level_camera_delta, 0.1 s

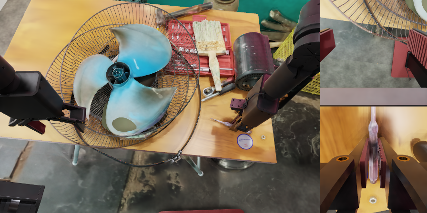R 247 628 219, 0 100 0, 35 0 94, 10. L -219 512 165, 2 100 0, 100 -2 5, 86. Camera 643, 3 91 41, 100 -3 0

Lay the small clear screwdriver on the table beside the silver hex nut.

R500500500500500500490 L502501500
